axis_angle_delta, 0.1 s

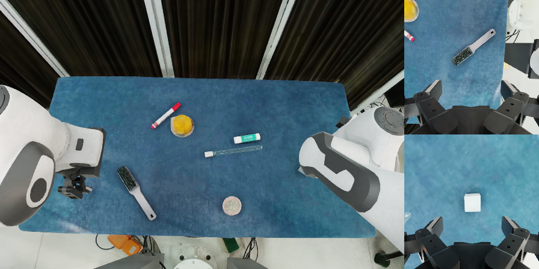R 430 -379 124, 0 0 -100, -59 -81 0, 85. L 328 250 302, -2 -1 -100, -100 -3 2, 85. Camera 209 -22 907, 35 2 -94, 6 -100 0

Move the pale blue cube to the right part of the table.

right position: 0.3 -0.2 0.0; rotation: -0.96 0.22 -0.19 0.3
